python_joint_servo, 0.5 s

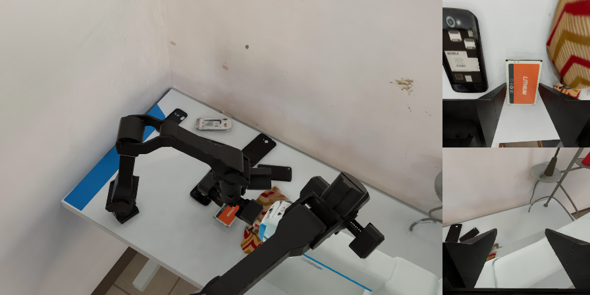R joints -1 71 74 -45 1 0, 352 -240 285, 75 -4 -66, -3 -100 2, 86. L joints -40 104 63 -49 0 -54, 233 30 30, 0 -1 -100, 24 -97 0, 52. Camera -138 -379 1133, 37 44 -82, 77 -63 0
right.servo_j([-0.023, 1.231, 1.289, -0.785, 0.017, -0.005])
right.gripper.move(0.086)
left.servo_j([-0.698, 1.808, 1.097, -0.858, 0.005, -0.946])
left.gripper.move(0.052)

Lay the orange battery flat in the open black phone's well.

left.servo_j([-0.402, 1.700, 1.050, -1.029, 0.005, -0.654])
left.gripper.move(0.048)
